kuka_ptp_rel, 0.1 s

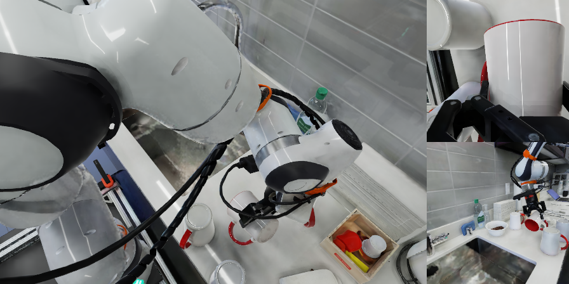R joints -3 0 -19 -145 0 124 78, 325 -131 110, -35 13 -93, 92 -15 -36, 79. Camera 90 -270 805, 34 47 -82, 81 -59 0

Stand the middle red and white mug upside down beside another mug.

PTP_REL {A1 1.21, A2 1.32, A3 2.07, A4 1.11, A5 -5.42, A6 -0.12, A7 7.39}
GRIP(38.8)
